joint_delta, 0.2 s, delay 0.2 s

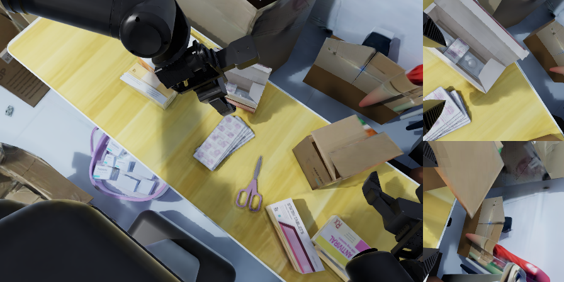R joints -2 -8 -14 -133 34 71 64, 477 -326 135, 77 24 -59, 29 -96 0, 94. L joints -101 44 -112 -109 116 43 33, 462 94 95, 34 -24 -91, -66 -75 -6, 69. Camera 177 -41 756, 23 15 -96, 54 -84 0

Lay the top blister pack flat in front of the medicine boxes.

L464464492494114603070501
